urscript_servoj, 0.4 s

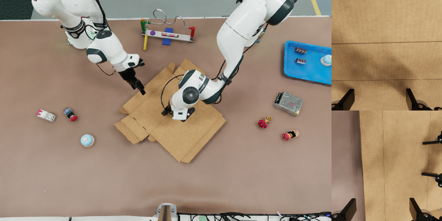R joints 62 20 -25 -146 -35 197 -58, 397 -133 64, 35 35 -87, 61 62 49, 88. L joints -29 46 -15 -94 -11 137 -77, 467 32 5, -22 -23 -95, 71 -70 0, 85. Camera 875 20 1044, -35 -1 -94, 0 100 -1
servoj([1.0866, 0.3476, -0.4405, -2.5442, -0.6025, 3.4357, -1.0203]) # right
rq_move(4) # right
servoj([-0.5106, 0.8015, -0.2686, -1.6398, -0.1880, 2.3887, -1.3437]) # left
rq_move(13) # left

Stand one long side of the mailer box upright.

servoj([1.0940, 0.4810, -0.4402, -2.4811, -0.5654, 3.5210, -1.0229]) # right
rq_move(6) # right
servoj([-0.5098, 0.8275, -0.2726, -1.6282, -0.1928, 2.3952, -1.3370]) # left
